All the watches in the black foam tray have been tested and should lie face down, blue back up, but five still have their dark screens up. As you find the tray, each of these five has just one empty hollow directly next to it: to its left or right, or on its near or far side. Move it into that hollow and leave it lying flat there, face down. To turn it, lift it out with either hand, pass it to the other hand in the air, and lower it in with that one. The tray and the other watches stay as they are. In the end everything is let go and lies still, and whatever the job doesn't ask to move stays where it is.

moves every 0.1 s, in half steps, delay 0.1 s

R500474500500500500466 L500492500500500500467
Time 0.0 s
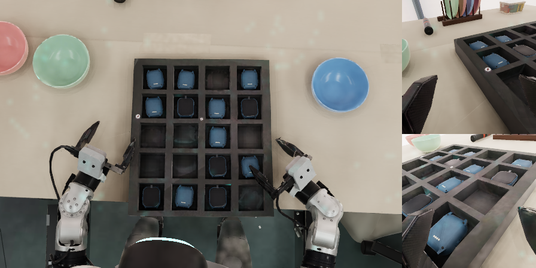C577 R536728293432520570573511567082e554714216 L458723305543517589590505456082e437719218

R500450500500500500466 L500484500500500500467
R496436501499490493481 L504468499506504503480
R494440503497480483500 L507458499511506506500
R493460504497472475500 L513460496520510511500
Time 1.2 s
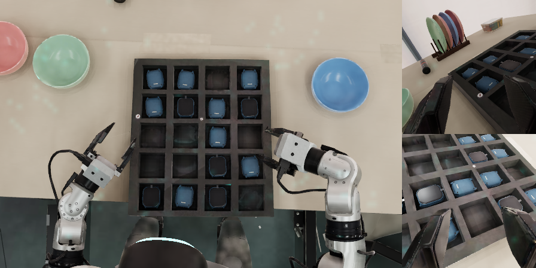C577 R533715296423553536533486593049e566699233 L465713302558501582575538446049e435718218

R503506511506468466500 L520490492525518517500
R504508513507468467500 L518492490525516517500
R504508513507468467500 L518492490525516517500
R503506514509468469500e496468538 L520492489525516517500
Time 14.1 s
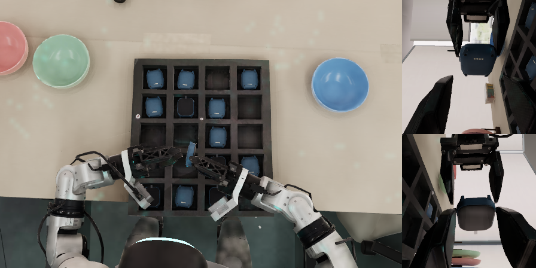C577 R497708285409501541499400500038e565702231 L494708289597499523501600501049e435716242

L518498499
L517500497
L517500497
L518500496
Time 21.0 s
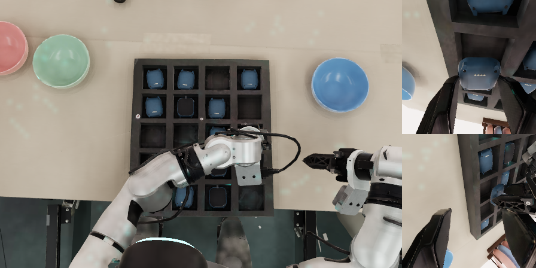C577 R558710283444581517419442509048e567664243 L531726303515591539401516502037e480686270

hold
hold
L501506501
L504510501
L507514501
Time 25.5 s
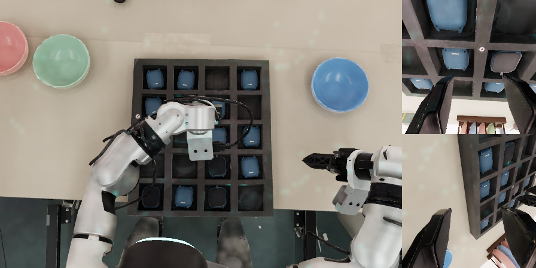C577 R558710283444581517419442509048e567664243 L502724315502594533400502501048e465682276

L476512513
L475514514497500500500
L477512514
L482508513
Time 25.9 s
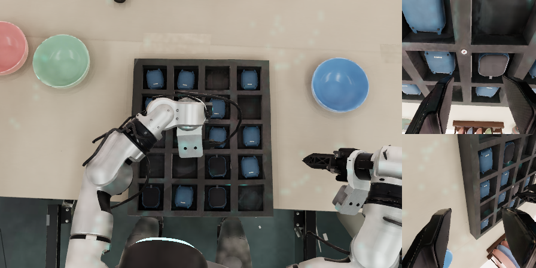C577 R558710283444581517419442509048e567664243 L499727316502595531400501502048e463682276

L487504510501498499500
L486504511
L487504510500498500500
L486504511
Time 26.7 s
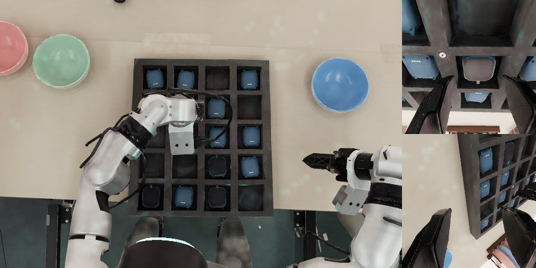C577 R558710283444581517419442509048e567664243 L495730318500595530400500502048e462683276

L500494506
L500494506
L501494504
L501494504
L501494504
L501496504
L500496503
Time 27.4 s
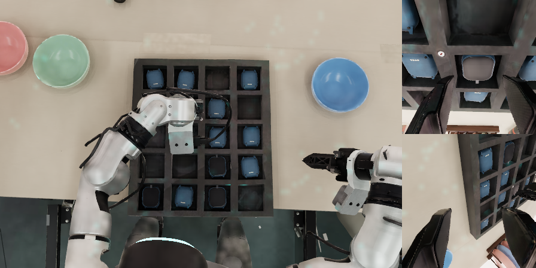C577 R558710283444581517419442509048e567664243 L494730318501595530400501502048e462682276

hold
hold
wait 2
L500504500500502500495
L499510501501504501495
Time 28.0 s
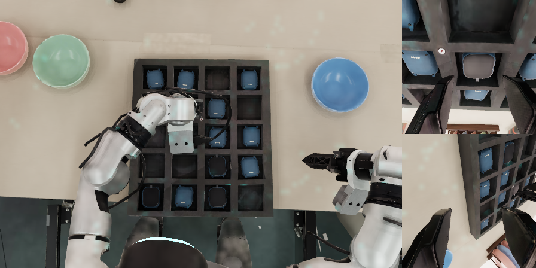C577 R558710283444581517419442509048e567664243 L494730318501595530400501502046e461682276

L499512501
L497514500
L497518497
L499522496
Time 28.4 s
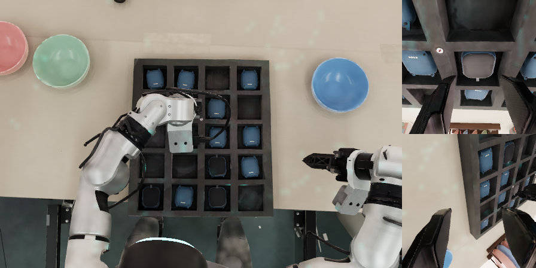C577 R558710283444581517419442509048e567664243 L494730319502595532400501503044e461682276

L499524496
L499524496
L499520496
L499514496
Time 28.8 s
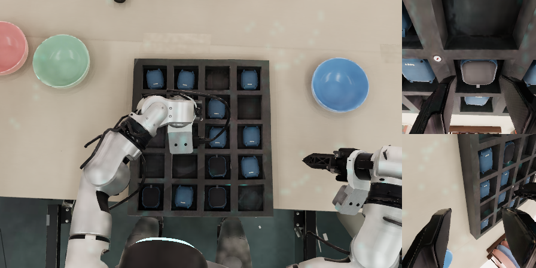C577 R558710283444581517419442509048e567664243 L494733319502595532400501503044e462683276

L500510497
L499510496
L499508496
L499506496
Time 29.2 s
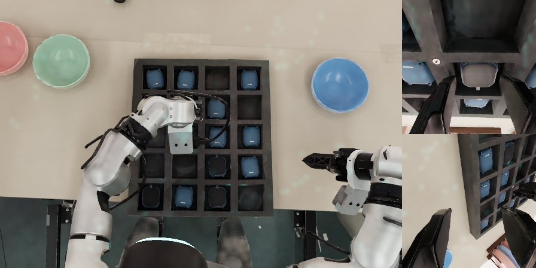C577 R558710283444581517419442509048e567664243 L494734319501595532400501503044e462684276

L500506497
L500504497
hold
hold
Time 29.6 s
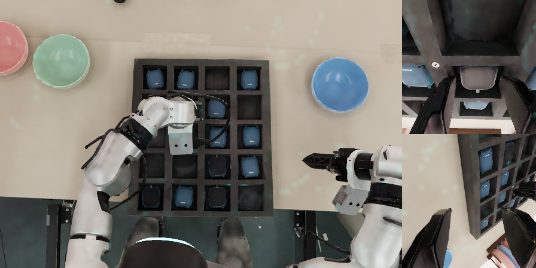C577 R558710283444581517419442509048e567664243 L494734319501595531400500503044e462684276

hold
L500500500499500499495
L500498500499500499495
L500504500
L501508501
L501512501
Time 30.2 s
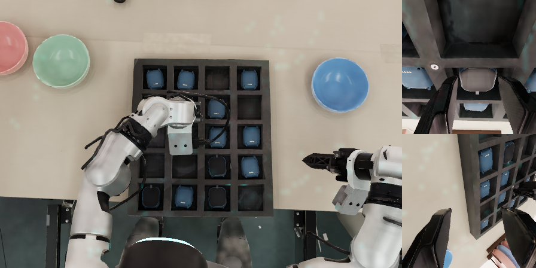C577 R558710283444581517419442509048e567664243 L494735318502595530400500504039e462684276

L500500500
L500500500
hold
hold
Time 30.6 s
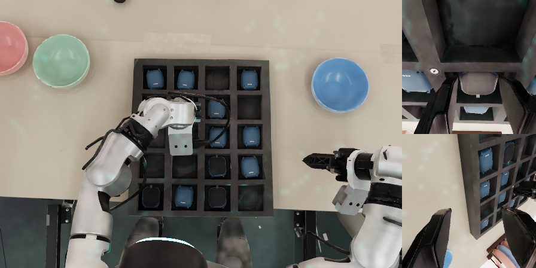C577 R558710283444581517419442509048e567664243 L494736318501595531400500504039e462685276

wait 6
L499504501
L499510501
L499510501
L499508501
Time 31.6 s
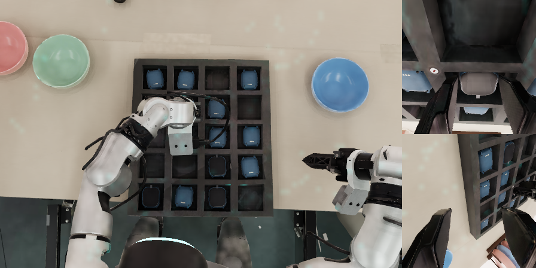C577 R558710283444581517419442509048e567664243 L494736319502595531400501503039e462685276

L499506499
L499506499
L499506499
L499506499
L500506497
L500504497
L499504499500500503487
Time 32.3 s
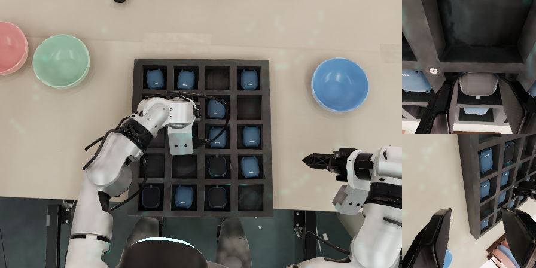C577 R558710283444581517419442509048e567664243 L494736319502595531400502503038e462685276

L499506499499500501487
L499506499499500501488
L500504497499500501488
L500504497500500503488
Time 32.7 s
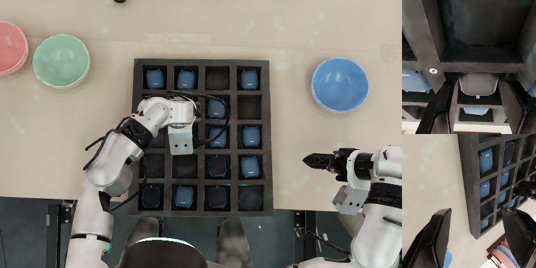C577 R558710283444581517419442509048e567664243 L494736319502595530400501503038e463685276

R496500499 L500498497
R492500500500500503500 L499494499
R476498501501500513500 L499478499
R466500500501502518500 L500462500
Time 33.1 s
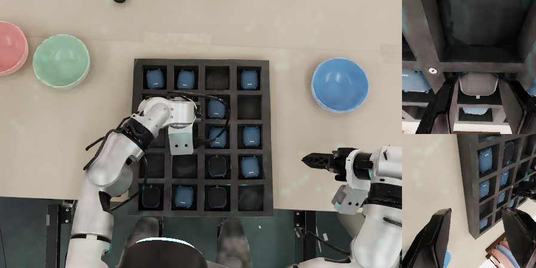C577 R558710283443580518420441508048e567664243 L494736319501595530400500502038e463684276

R453498501503502525500 L501438501
R446494503504502527500 L504422501
R442492504506502528500 L508422489500504483490
R441490506507502530500 L509426477497506469490
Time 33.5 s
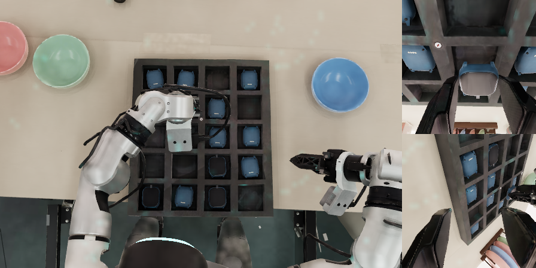C577 R549710283433571519429430510048e568666241 L493725319502595530400501502038e459681276

R442490507507502530500e501498493 L513442467496506456490
R442490507507502530500e501498496 L521458462494508452490
R445496504504504530500 L523466460496508450490
R445498501503504531500 L521466462497508449490
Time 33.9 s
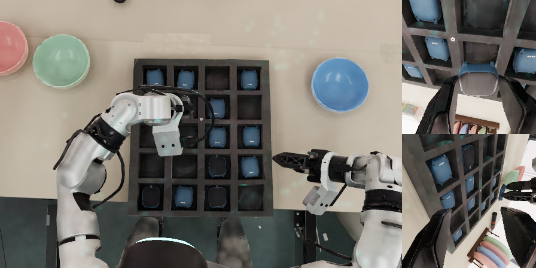C577 R540709284423560521440421507048e568666240 L493719314522594527402522502038e449683275

R445494504504502530500 L520466463499508448490e439518476
R446492506506504528500 L520466463499508448490e443518474
R446492506504504530500 L518468462497508449490
R445492504504504530500 L520470460497508446490
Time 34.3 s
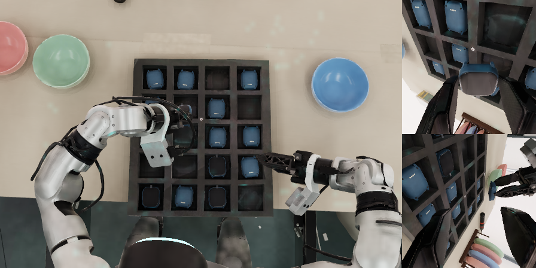C577 R531710284415547524453412506048e569668240 L494717308548585523413549504038e438687271

R446492506504504530500 L514468463499506448490
R445492504504504530500 L513466465500506449490
R446492506504504530500 L511466466500506449490
R446490506504504530500 L509466466500506449490
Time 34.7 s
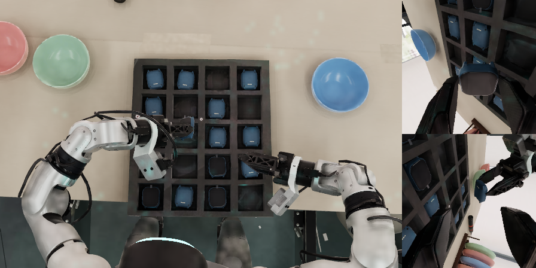C577 R522710285409532525468405505048e569670241 L496715301571568519431572503038e431693264

R446490506506504528500 L506470469500506449490
R449490506504504530500 L506470469501506451490
R452490506506504528500 L504472467501504451490
R458490506506504525500 L504472467501504453490
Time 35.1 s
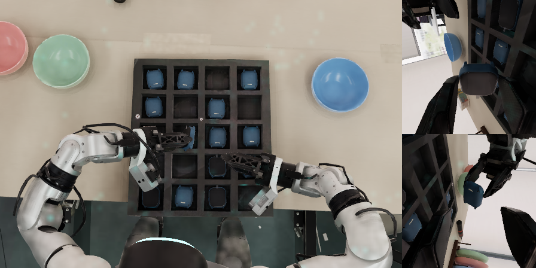C577 R511709285405514527486401502048e568675243 L496712294590541515458591501038e427700257

R472490506503504517500 L503476477501504467490
R480488506503502514500 L503478480501504470490
R483490503501502513500 L503482477500504469490
R484492501501502513500 L500486477500502469490
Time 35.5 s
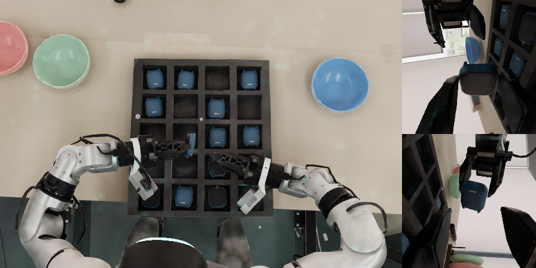C577 R507709286404507528493400501048e568677245 L497710290596525513475597501038e427704253

R490492501500502508500 L499488487500502480490
R493492501500502506500 L497488489500502483490
R494492500500502506500 L500490486500502480490
R494494500500502506500 L500490483499502476490
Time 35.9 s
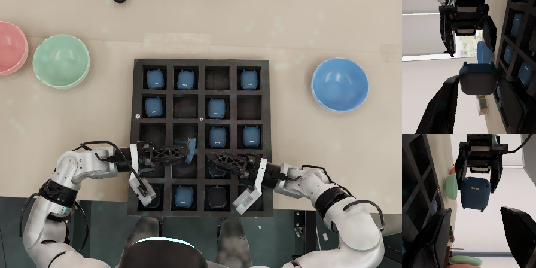C577 R506709286404504528496400500048e567678246 L497708288598512512488599500038e428707250

R494494500500502506500 L499490482499502476490
R496494501 L497492486499502482490
R496494501 L497494492500500492490
R497494500 L499496496
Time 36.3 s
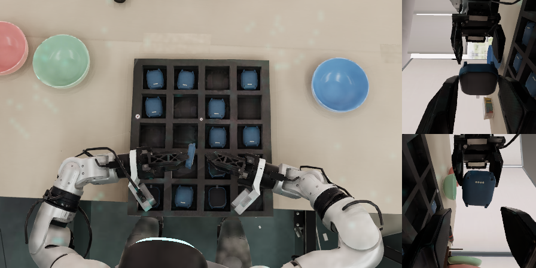C577 R505709286404503528497400499048e567679246 L497708285599501511499600500038e429710247

R499494501 L499496496
R500494500 L499494496
R500494500 L499496496
R500494500 L500496497
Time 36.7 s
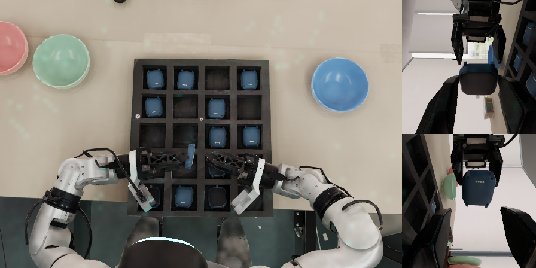C577 R505709286404502529498400500048e567679246 L497708285599501512499600500038e429710247

R500496500 L500496497
L500496497
hold
hold
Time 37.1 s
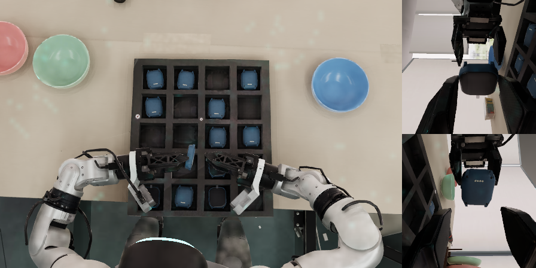C577 R505708286404501529499400500048e567679246 L497707285599500511500600500038e429710246

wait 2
R487496501496500501500
R479494501493500501500
R477496500493498501500
R479496501
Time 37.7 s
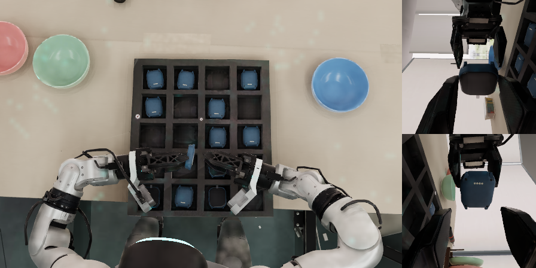C577 R502707286404501529500400503048e567679246 L497707285599500511500600500038e429710246

R479496504
R480496506
R482498504
R482498504
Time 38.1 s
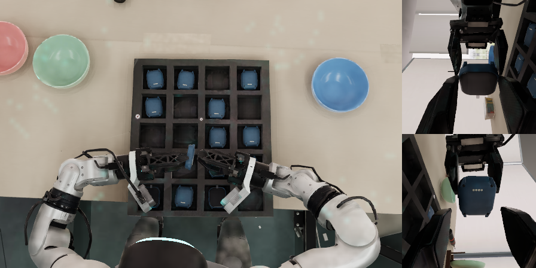C577 R499707287404501529500400504048e566680247 L497707285599500511500600500038e429710246

R482498504
R486496503
R492496503
R494496500
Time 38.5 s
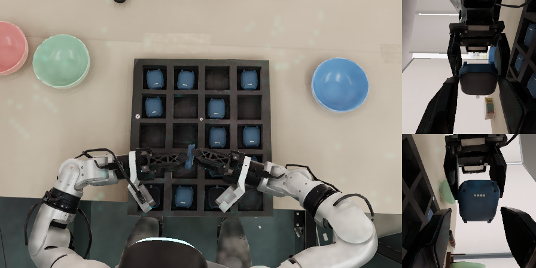C577 R498708287404501529500400504048e566681248 L497707285599500511500600500038e429710246

R497498500
R497498500
hold
hold
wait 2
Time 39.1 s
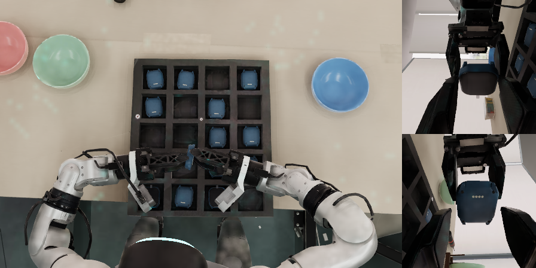C577 R497707287404501529500400503048e565681248 L497707285599500511500600500038e429710246

hold
R499500499500500500477
R499500499500500500477
R499500499500500500488
R499500499500500500488
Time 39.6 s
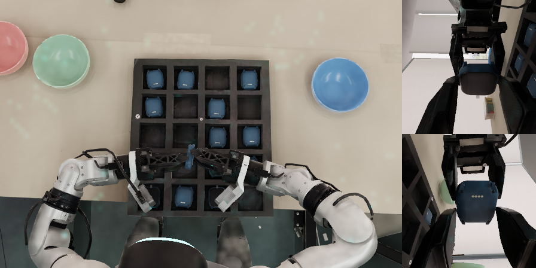C577 R497707287404501529500400503038e565681249 L497707285599500511500600500038e429710246

R499500499500500500488
hold
hold
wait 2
L500500500500500500514
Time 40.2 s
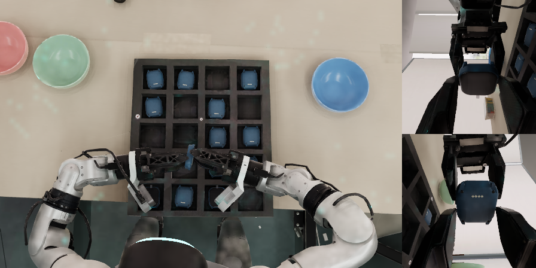C577 R497707287404501529500400503038e565680248 L497707285599500511500600500038e429710246

L500500500500500500512
L500500500500502500508
hold
hold
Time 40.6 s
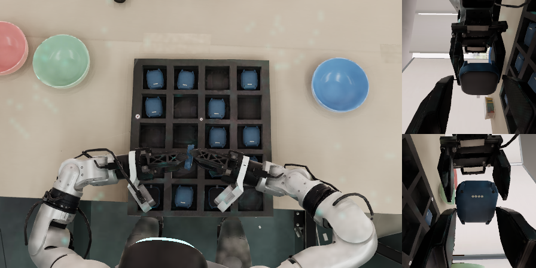C577 R497707287404501529500400503038e565680248 L497707285599500512500600500048e429710246

hold
R507500501500500497490 L496500501
R511502500 L492500503
R508506506497498483490 L477500506
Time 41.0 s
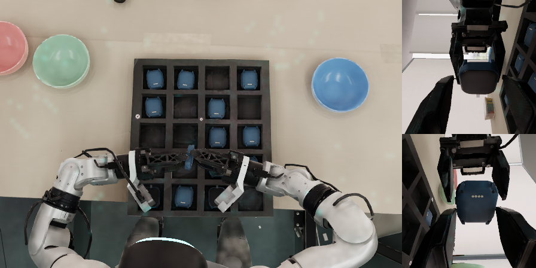C577 R497707287404502529499400504038e565680248 L497707285599500511500600499048e429710247

R503508511497498472490 L465500510
R500512517497496460490 L458500511501500507500
R499516518494496458490 L456502513501504513500
R497516517493496456490 L459502510501506518500
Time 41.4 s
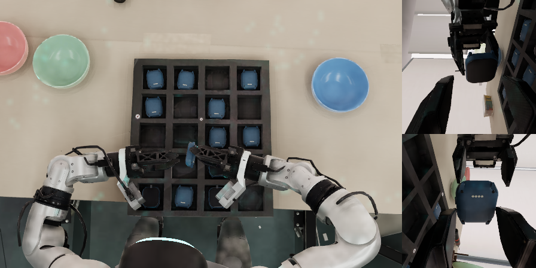C577 R497709289406522525478403504038e565676250 L490708287599504510496600500048e426706248

R499518518494498455490 L462500510500506517500
R497518520494498455490 L465504507499506518500
R497518520493498453490 L466506508499506518500
R499518521493498453490 L465506507499506518500
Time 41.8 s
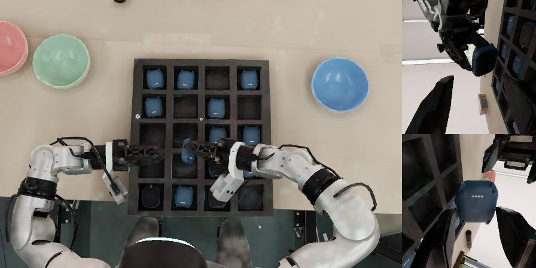C577 R496712291414545522454411505038e563672253 L485707288599513506487599501048e424701251

R500516523493498453490 L465506507499506518500
R501516524494498455490 L463506508500506520500e490458518
R503516525494500455490e469490531 L463506508499506521500e493456518
R504516524496500453490e463492531 L463512508499506524500
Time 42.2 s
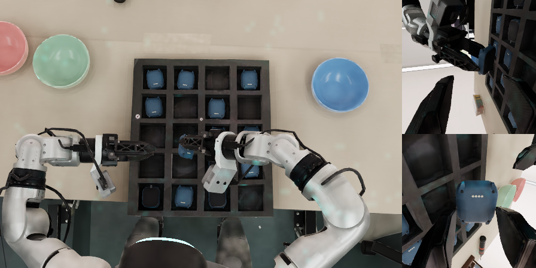C577 R495715294430569517430428505038e557669258 L479707289597523502477597503048e422695254

R500510525497498455490 L466512506499504521500
R500506528499498456490 L463510508499504521500
R503510528497500455490 L463510508499504521500
R506514528497500455490 L463514508499504524500
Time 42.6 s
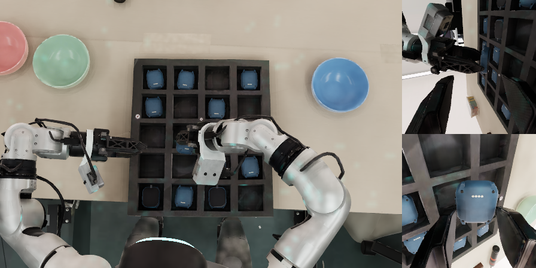C577 R494718297452587513413451503038e549667264 L474706291594534498467594505048e422688258

R504514527497500455490 L463520506497504523500
R506516528499500453490 L469516506497502520500
R507514530500502455490 L472516506497500517500
R508506525500504469490 L480512506499498510500
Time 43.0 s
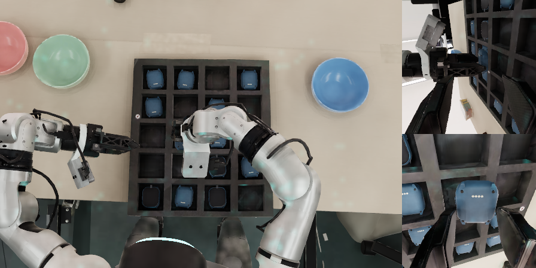C577 R493723300478597509403477500038e537666270 L470708291590543494457590507048e423681260

R511504523501504479490 L486508506499498507500
R510502518501504484490 L489504506
R506506517501502484490 L490502507
R506506517501502484490 L492502506e499480499
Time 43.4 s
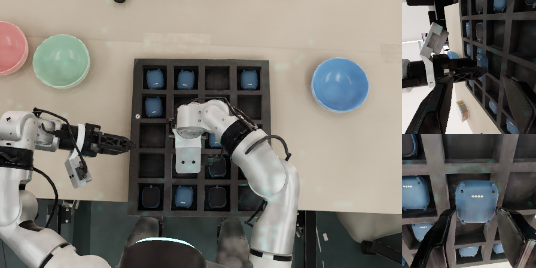C577 R493725302491599507400491500038e529668271 L468709291589545492455589506048e423679261

R507508516501502484490 L490500507501496504500e499476499
R510508516501502484490 L494502503
R510502513503504489490 L499504499
R510496513503504494490
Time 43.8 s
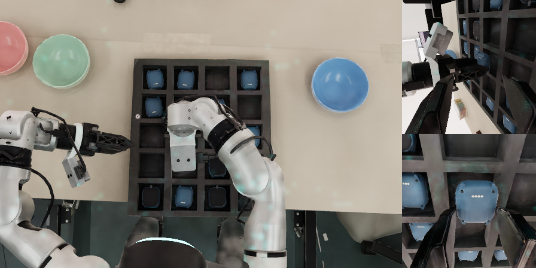C577 R493728303498600507400498499038e524670272 L467709292588547494453588506048e423677260

R510494510 L500496503
R507494510 L499496504
R507496507 L500496503
R507496507
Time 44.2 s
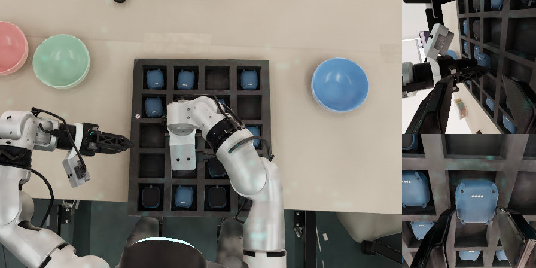C577 R493728303499600507400500499038e523670272 L467709292588547494453588506048e423677260

R506496506
R503496506
R501496504
R501496504
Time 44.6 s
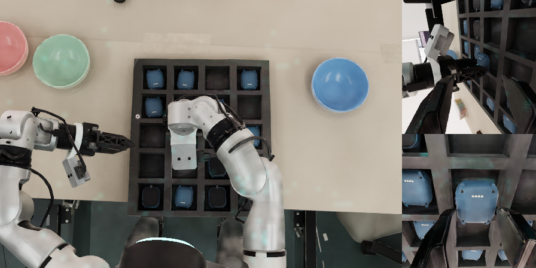C577 R494728304500600507400500500038e523670272 L467709292588547494453588506048e423676261

hold
hold
hold
hold
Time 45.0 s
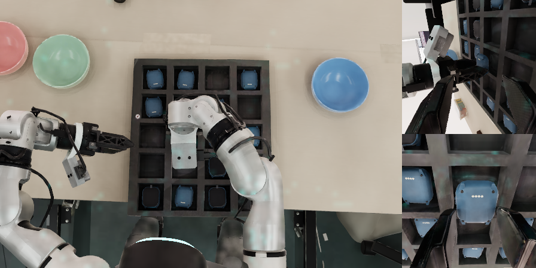C577 R494727304500600508400500500038e523670272 L467709292588547494453588506048e423676261

R497506500
R497510500
R497512500
R500516500
R503520500
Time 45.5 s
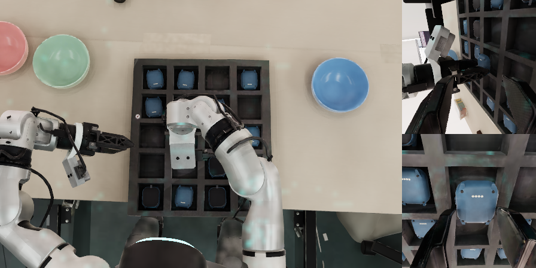C577 R493728304500600507400500500038e523670272 L467709292588547494453588506048e423676261

R506522500
R506516500
R504516501
R503520500
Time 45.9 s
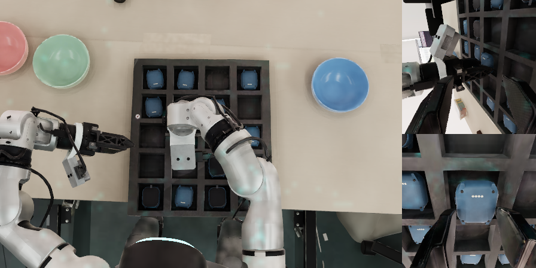C577 R493730304500600507400500500038e522672272 L467709292588547494453588506048e423676261

R504516501
R504516501
R504518501
R504518499
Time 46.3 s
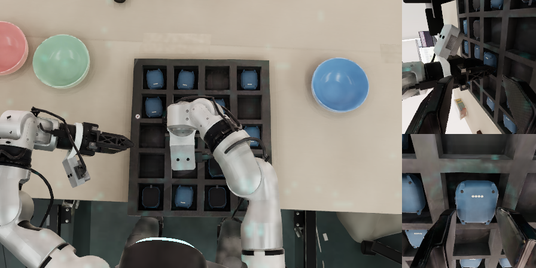C577 R493732304500600507400500500038e522673272 L467709292588547494453588506048e423676261

R506516500
R506520500
R504518499
R503512500
